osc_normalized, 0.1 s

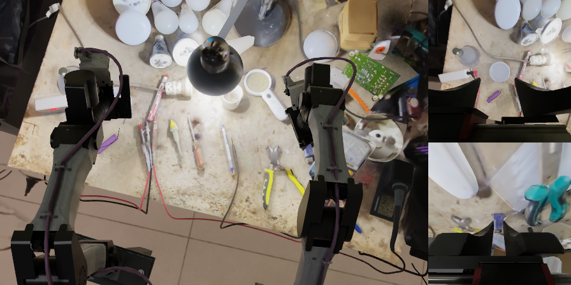R 422 -159 13, -1 -1 -100, 56 -83 1, 22. L 366 335 119, 68 19 -71, 26 -96 0, 86. Camera 122 0 1154, 20 6 -98, 29 -96 0

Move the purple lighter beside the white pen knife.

[0.009, 0.034, 0.020, 0.000, -0.009, 0.001, 0.69, 0.000, 0.000, 0.000, 0.000, 0.000, 0.000, -0.99]
